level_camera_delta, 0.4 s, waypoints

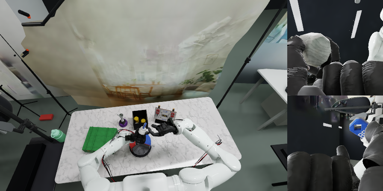R 26 828 397, -93 19 33, 37 66 66, 48, tips -6 -107 205, -4 -169 203, -9 -122 125, 3 -126 100, 12 -120 79. L -39 878 377, 12 -99 10, 85 5 -52, 44, tips -30 112 221, -23 165 202, -22 124 120, -8 125 110, 5 126 101. Camera 1296, -2 78 62, 100 3 0

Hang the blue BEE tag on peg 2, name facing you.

R457509511497494498499t500500500 L500500500500500500486t500500500i500500500
